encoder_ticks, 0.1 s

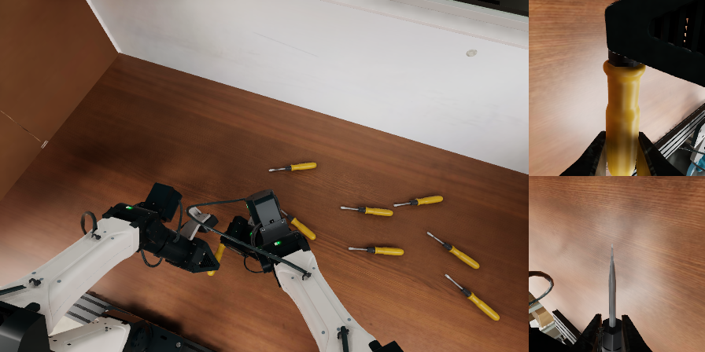R joints 44 114 73 -18 -33 53, 269 142 84, -6 69 -72, -1 -73 -69, 11. L joints 5 83 39 -50 42 5, 201 149 82, 1 -68 -73, 2 -73 68, 17. Camera 164 3 771, 38 15 -91, 36 -93 0
2545,3348,2879,1843,1678,2649,11,2108,2993,2492,1478,2531,2108,17

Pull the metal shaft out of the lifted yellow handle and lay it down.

2483,3441,3024,1771,1650,2587,0,2106,2997,2497,1464,2542,2117,0
